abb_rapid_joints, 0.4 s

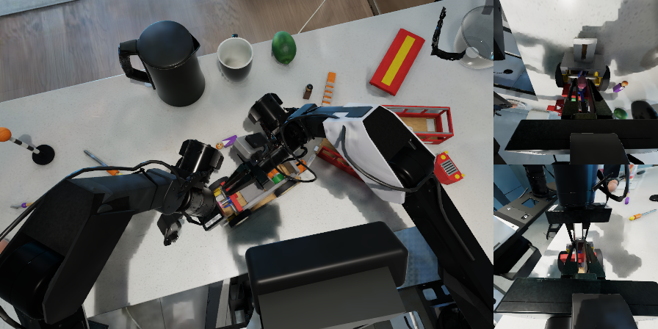R joints 33 144 -106 25 65 -66, 311 63 126, -44 86 -26, 89 39 -22, 9. L joints -36 116 -62 13 -2 -148, 284 100 85, 0 -26 -96, 91 39 -11, 15. Camera 169 52 816, 26 -5 -96, -18 -98 0
T_ROB_R: MoveAbsJ [32.9,144.3,-105.7,25.4,65.4,-65.9], vmax, fine, tool0;
T_ROB_R: g_MoveTo 9.2;
T_ROB_L: MoveAbsJ [-35.5,115.8,-61.8,12.8,-1.6,-147.6], vmax, fine, tool0;
T_ROB_L: g_MoveTo 15.3;

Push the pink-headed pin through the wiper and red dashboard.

T_ROB_R: MoveAbsJ [32.8,143.9,-105.5,25.6,65.4,-66.0], vmax, fine, tool0;
T_ROB_R: g_MoveTo 0.0;
T_ROB_L: MoveAbsJ [-36.5,116.6,-63.2,13.4,-1.2,-148.4], vmax, fine, tool0;
T_ROB_L: g_MoveTo 0.0;
